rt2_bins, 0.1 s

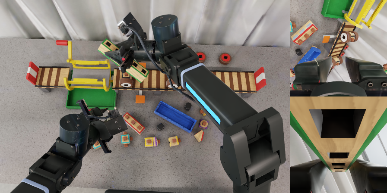R 482 104 303, 22 92 -32, -84 35 41, 31. L 317 123 212, 68 -31 -67, 74 35 58, 28. Camera 150 3 845, 33 1 -94, -1 -100 -1

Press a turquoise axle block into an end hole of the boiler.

0 128 128 128 128 116 130 254 127 130 125 130 133 130 172
